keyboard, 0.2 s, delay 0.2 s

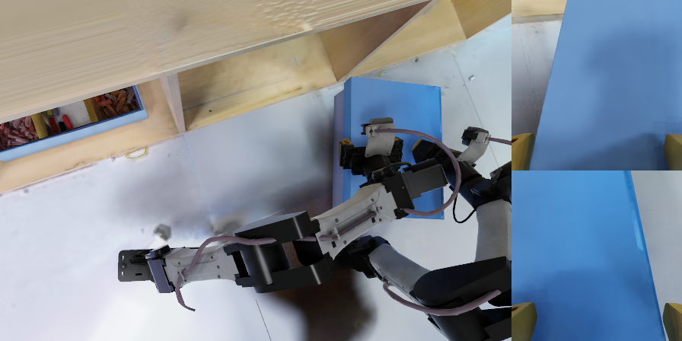R 560 682 138, -10 68 72, 95 27 -13, 76. L 387 686 146, 14 69 71, 96 -26 7, 77. Camera 784, 18 98 10, 98 -18 0

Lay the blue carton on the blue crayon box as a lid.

R> d3 L> a3 f1 w1 x1
